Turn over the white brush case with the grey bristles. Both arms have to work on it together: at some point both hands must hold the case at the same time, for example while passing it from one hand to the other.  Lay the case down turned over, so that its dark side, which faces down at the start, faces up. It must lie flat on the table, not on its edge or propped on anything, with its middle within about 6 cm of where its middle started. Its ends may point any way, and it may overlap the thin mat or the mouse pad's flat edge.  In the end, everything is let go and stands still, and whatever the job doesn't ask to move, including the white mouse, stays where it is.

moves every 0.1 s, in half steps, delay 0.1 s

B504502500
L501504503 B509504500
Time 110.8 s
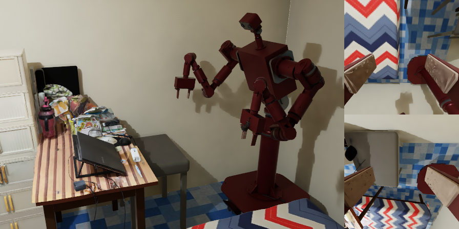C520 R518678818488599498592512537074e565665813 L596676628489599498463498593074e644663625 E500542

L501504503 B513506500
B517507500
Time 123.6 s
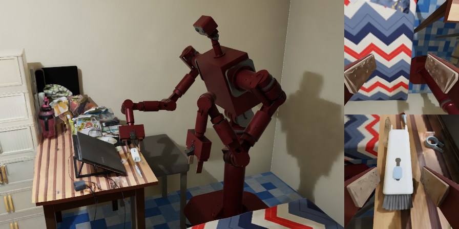C520 R447708662516574435403499474059e497666743 L525676560489599498463498593074e572663557 E500542

hold
hold
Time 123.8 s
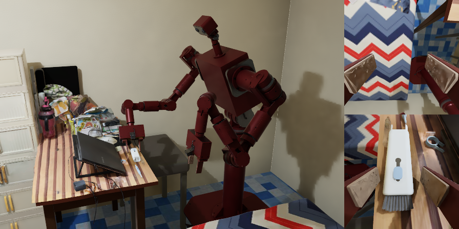C520 R447708662516574435403499474059e497666743 L525676560489599498463498593074e572663557 E500542

R500500500500500500460
R500500500500500500460
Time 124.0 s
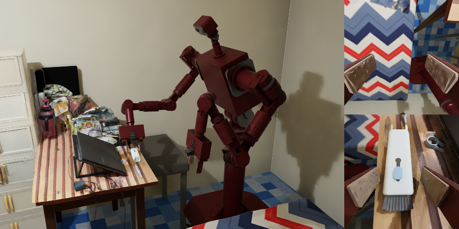C520 R447708662516574435403499474049e497666743 L525676560489599498463498593074e572663557 E500542

R500500500500500500462
R500500500500500500462
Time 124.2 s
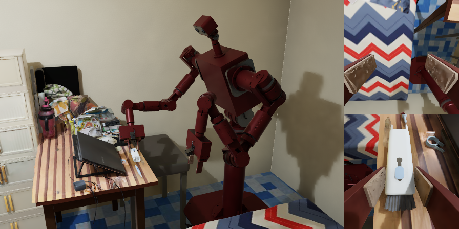C520 R447708662516574435403499474038e497666743 L525676560489599498463498593074e572663557 E500542

R500500500500500500462
hold
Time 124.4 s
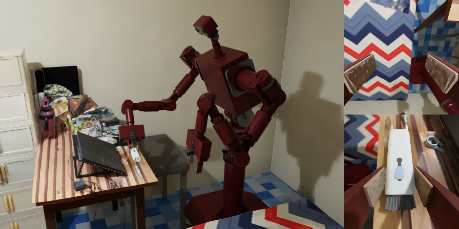C520 R447708662516574435403499474038e497666743 L525676560489599498463498593074e572663557 E500542

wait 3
R497488501 L494500510501500503500
R500478500 L487498523503500503500
R503456499497502497490 L470496548507500509500
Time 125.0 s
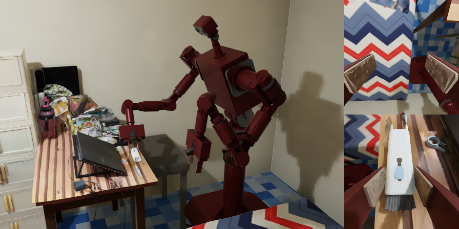C520 R447708662517575435403499474038e497666742 L524677562488599499463497593074e572663558 E500542

R501436498494504493490 L456494571511500515500e488502514
R504428495480512481490 L446494586517500522500e495506517
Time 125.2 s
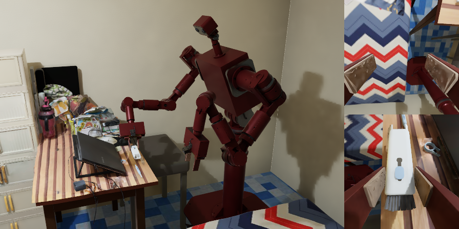C520 R448703662517574435403501475038e496666742 L520676568484599502462492592074e570664561 E500542

R506424491466520467490 L439492596522502526500
R507436492462522461490 L438492600524500531500
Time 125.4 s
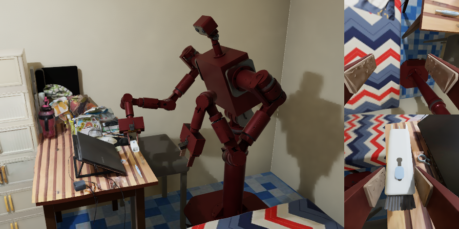C520 R447694661519565426402507481038e497666741 L514675577475596509464482592074e570665563 E500542

R507444494462522461490 L437492595527498535500
R507450494462522461490 L441492593530500538500
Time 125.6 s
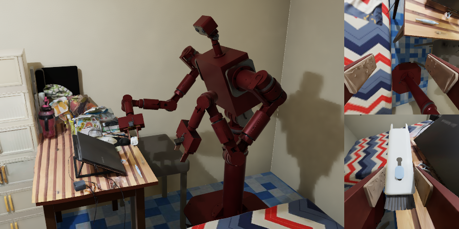C520 R449686660521547414403523488038e500667741 L505674591460589520468466588074e572670570 E500542

R507452492462522461490 L442490591531500541500
R510456491462522461490 L441488586534498544500
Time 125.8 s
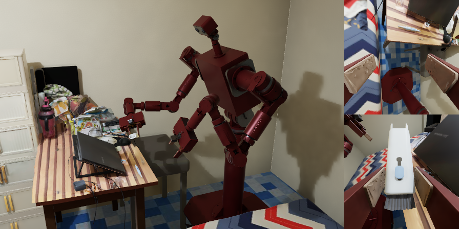C520 R449680659520531407407535492038e504668740 L498673601447579530475451583074e578675577 E500542

R510458491462522461490e550518499 L442488584537500547500
R510460491462522461490e555516498 L449492579538500545500
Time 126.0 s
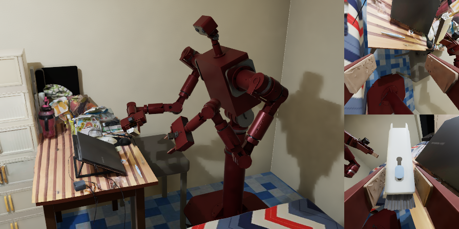C520 R450677658516518403411545493038e508669740 L493671608436567538483440578074e584678582 E500542

R510462491460522460490 L451490573540498546500e591528595
R511460489460522460490 L451488569540498546500
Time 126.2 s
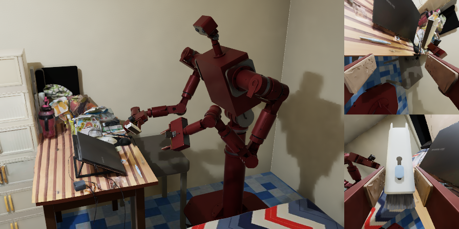C520 R451672657510501400418557493038e515671739 L487670616426549546495428569074e593682592 E500542

R513460490460522460490 L453488563540498546500
R513462488464520462490e575498481 L454486559540498546500
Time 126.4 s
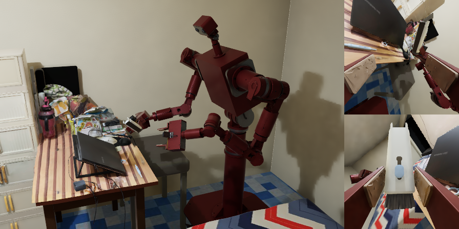C520 R452668656501486401426567490038e522671736 L482668623419527551510419558074e601684600 E500542

R513466488467518465490e572498486 L456484556541498547500e526500495
R515472489474516472490 L460484546537498543500e500500478
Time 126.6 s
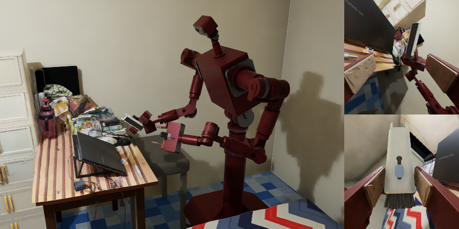C520 R454664655490473404436575485038e530670733 L477666630416504554526415546074e605684604 E500542

R513474490479512478490 L462488536537500537500
R510482491486508486490 L467486528529500529500
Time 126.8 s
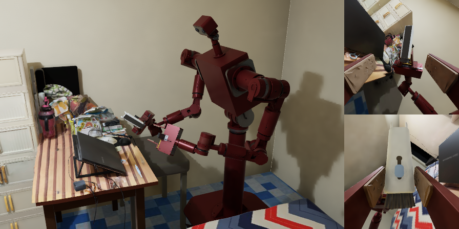C520 R455661653482466408442579482038e536670732 L473666634417484553539415536074e605684604 E500542

R507490494493504491490 L471476523526500526500
R503496499495502496490 L479482515517500518500e462494519
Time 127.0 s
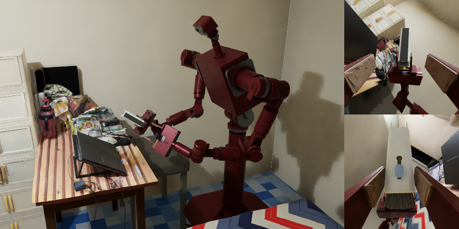C520 R456659652478462410445581479038e540670732 L470664637419470550548417528074e600683609 E500542

L485488511511500511500e476498495
Re500514522 L493496501505500504500
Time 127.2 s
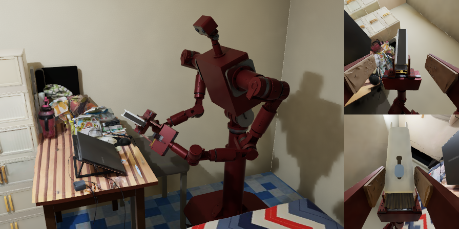C520 R456659652477461411446581479038e540670733 L468663639421463549553418523074e596683612 E500542

Re500514522
hold
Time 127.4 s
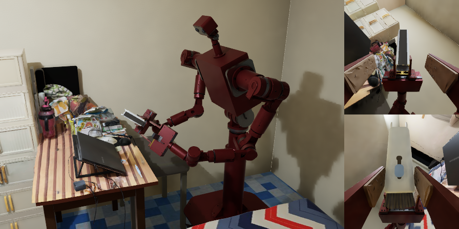C520 R456658653477461411446581479038e540671734 L467663639421462548553418522074e595683611 E500542

hold
hold
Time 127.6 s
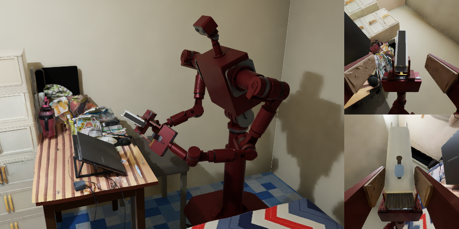C520 R456659653477462411446581479038e540671734 L467663639421462548553418522074e595683611 E500542

hold
hold
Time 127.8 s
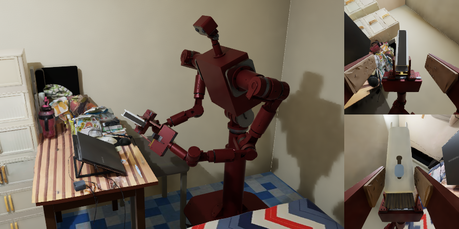C520 R456658652477461411446581478038e540672734 L467663639421462548553418522074e595683611 E500542

hold
hold
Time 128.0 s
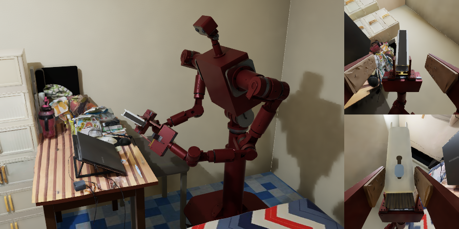C520 R456658652477461411446581478038e540672735 L467663639421462548553418522074e595683611 E500542

hold
L493494508
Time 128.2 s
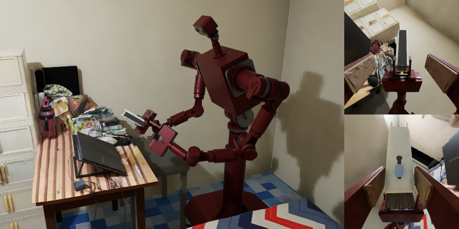C520 R456658652477461411446581478038e540672735 L467663639421462548553418522074e595683611 E500542

L482490512
L465480522
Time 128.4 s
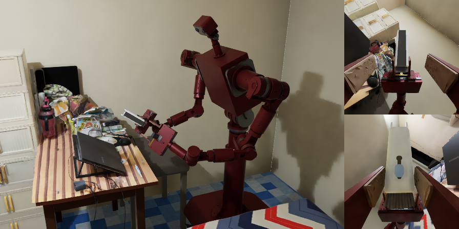C520 R456658652477461411446581478038e540672735 L466661640421461548554418522074e594682611 E500542

L450470534e452490485
L450470534e451490482
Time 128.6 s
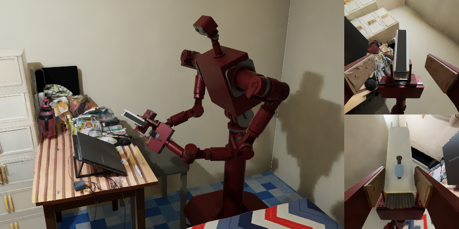C520 R456658652477461411446581478038e540672735 L460658644422461548554419522074e589681611 E500542

L454474529
L461480521
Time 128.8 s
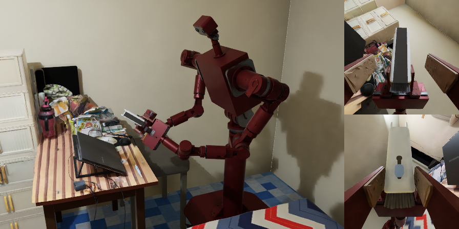C520 R456658652477461411446581478038e540672735 L456656646421461548553418522074e585680610 E500542

L470482520
L480488513e478494485
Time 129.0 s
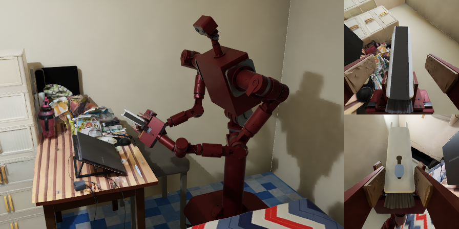C520 R456658652477461411446581478038e540672735 L452654648421461548554418522074e581679610 E500542

L487494510e486496477
L494498504
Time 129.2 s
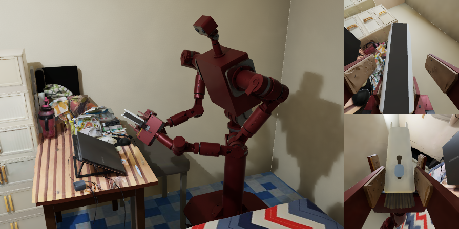C520 R456658652477461411446581478038e540672735 L451653650422461548554419522074e579679609 E500542

hold
hold
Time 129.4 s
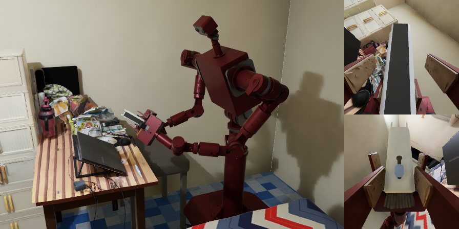C520 R456658652477461411446581478038e540672735 L450653650422461548554419522074e578678608 E500542

hold
L500500500500500500460
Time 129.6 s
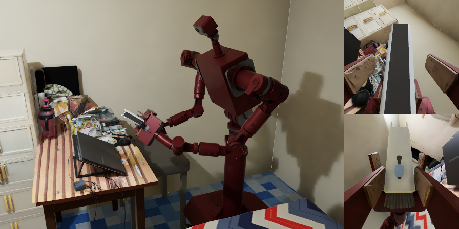C520 R456658652477461411446581478038e540672735 L450653650422461548554419522074e578678608 E500542

L500500500500500500460
L500500500500500500460
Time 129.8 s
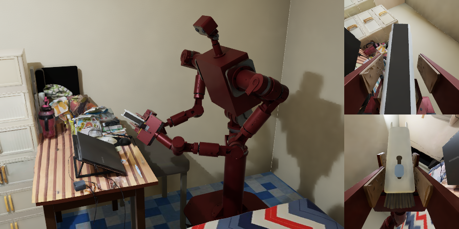C520 R456658652477461411446581478038e540672735 L450653650421461548554418522044e578678608 E500542

L500500500500500500461
L500498500500500500462
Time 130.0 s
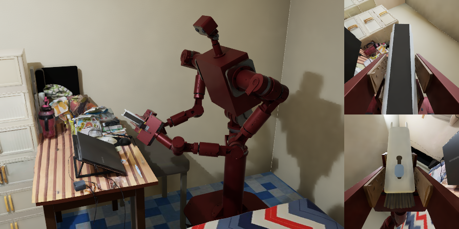C520 R456658652477461411446581478038e540672735 L450653650421461548553418522039e578678608 E500542

L500498500500500500462
hold
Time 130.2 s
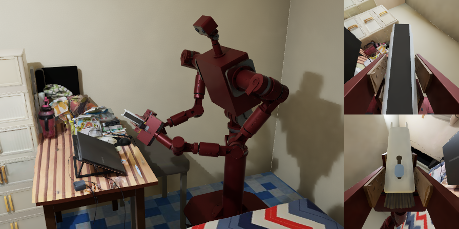C520 R456658652477461411446581478038e540672735 L450653650421461548553418522039e578678608 E500542

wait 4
R500498500500500500536
R500498500500500500536
R500500500500500500524
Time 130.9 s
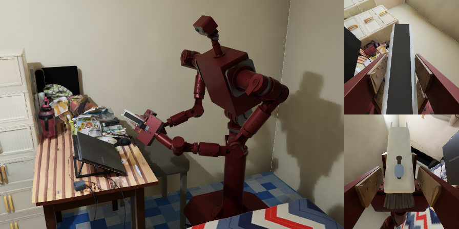C520 R456658652477461411446581478061e540672735 L450653650421461548553418522039e578678608 E500542

hold
hold
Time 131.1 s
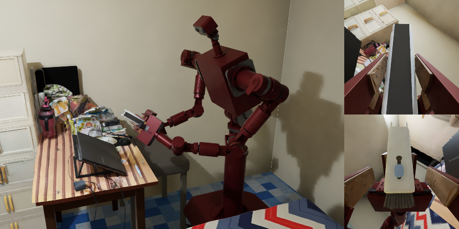C520 R456658652477461411446581478074e540672735 L450653650421461548553418522039e578678608 E500542

hold
R503504510
R504508521
R506516548 L498506506494502500490
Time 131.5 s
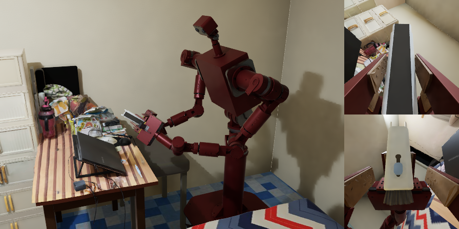C520 R457659653477461411446581478074e541672736 L450653650421461548553418522039e578678608 E500542

R506522569e510530560 L495512511487504499490e486496464
R496522589e504536575 L491524518474510500490e474490437
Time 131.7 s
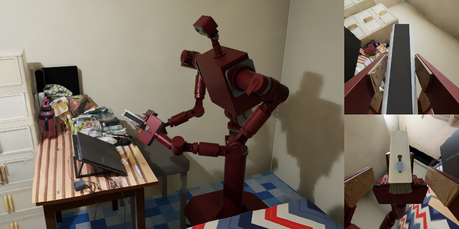C520 R458661659477461411446581478074e542674739 L450654651422463550554419524039e577678606 E500542

R491524602 L488532525461514499490
R482516596 L486536523451516499490
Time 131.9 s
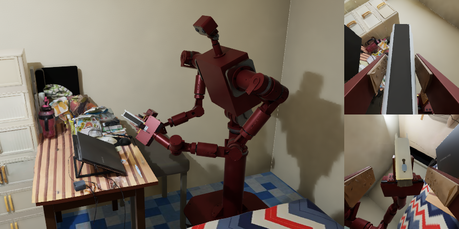C520 R457663669477461411446582478074e542678747 L449657653424469557555422530039e574677599 E500542

R478510590 L487538521444518499490
R479506573 L487540516442518500490
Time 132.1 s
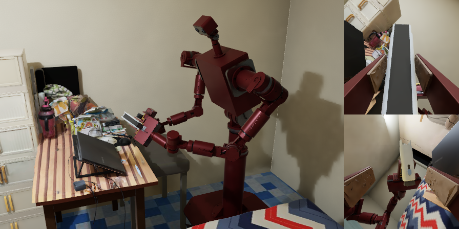C520 R454665682477461411447582478074e540680753 L447662657429486569557430543039e567671587 E500542

R479504556 L489538515440518499490
R486500535 L490538513442518500490
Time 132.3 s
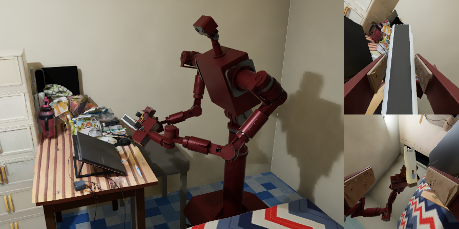C520 R453665686477461411446582478074e539681756 L447666659433498574559437551039e562666579 E500542

R492500520 L490538509443518503490e431418452
R495500511e497504518 L491540507442520500490
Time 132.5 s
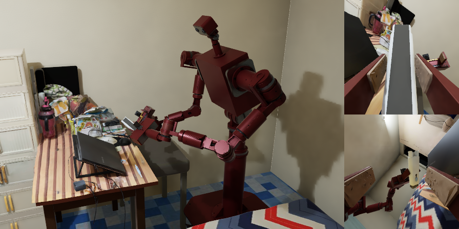C520 R452666690477462411446582479074e538681758 L446671661439515577562448559038e554657572 E500542

Re500504515 L490542509442520500490
L491544507444518501490
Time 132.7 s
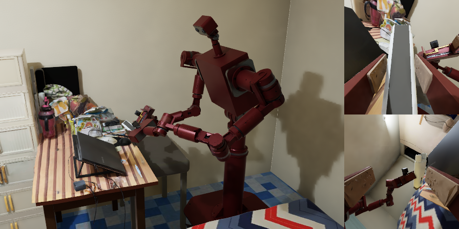C520 R451665691477461411446581478074e537682760 L445675662445532577566461564038e547648570 E500542

L492548510442520500490
L493554508444520499490
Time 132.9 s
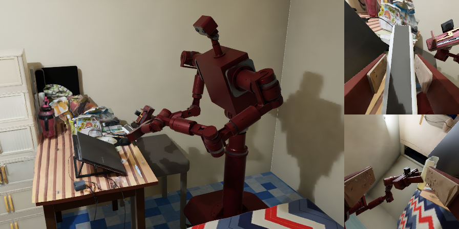C520 R451665691477461411446581478074e537682760 L445681663450548572571475566038e541640571 E500542

L494560509444520499490e456458566
L494566509457516500490e473484567
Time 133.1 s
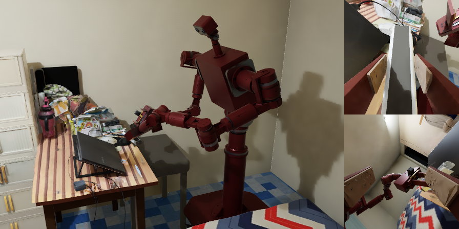C520 R451665691477461411446581478074e537682760 L444688663456563563576488564038e535634577 E500542

L495570507470510501490
L499560508487504501490
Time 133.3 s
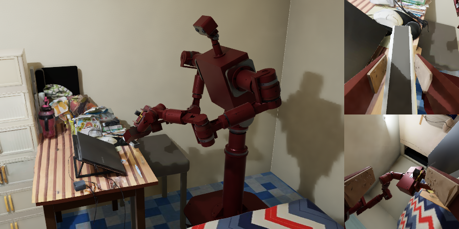C520 R451665691477461411446581478074e537682760 L443695664458572556579498561038e532633584 E500542

L499552502
L502538501
